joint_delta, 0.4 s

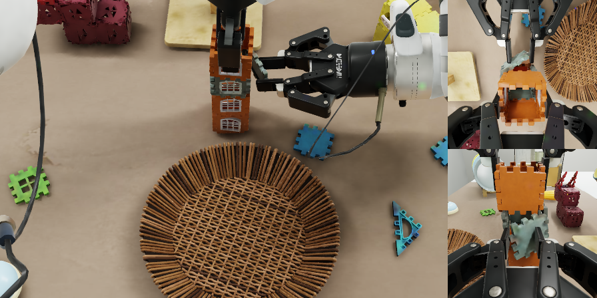R joints -7 22 18 -120 90 112 -142, 549 -34 126, 4 98 -18, 100 -4 1, 34. L joints -25 21 -14 -87 6 106 54, 548 13 180, 0 0 -100, -100 4 0, 54. Camera -7 2 867, 50 2 -86, 4 -100 0

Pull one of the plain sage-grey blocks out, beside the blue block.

R504509504500504504498501 L501496501495498501500499
